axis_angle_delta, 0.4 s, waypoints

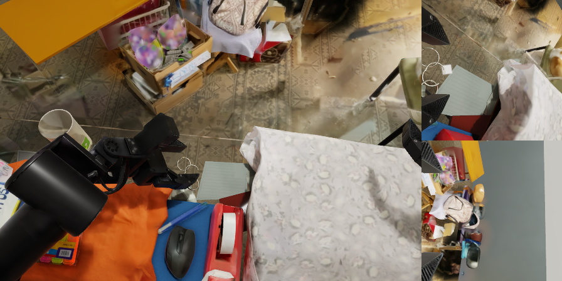R 482 -336 250, 93 26 -26, 27 -96 1, 103. L 409 115 59, 32 -54 -78, -87 -49 -1, 72. Camera 169 40 750, 40 4 -91, 9 -100 0

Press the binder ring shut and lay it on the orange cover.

left position: -0.5 -0.7 -2.4; rotation: -0.15 0.98 -0.15 1.0; gripper: 7.3
